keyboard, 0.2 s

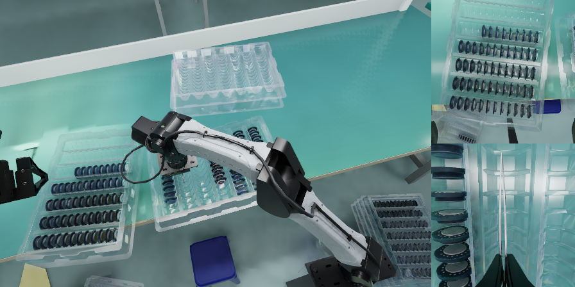R -141 627 339, -8 98 19, 96 2 28, 5. L -401 384 186, -13 87 48, 97 2 23, 98. Camera 699, -5 82 56, 100 6 0

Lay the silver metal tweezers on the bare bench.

R> f2 x5
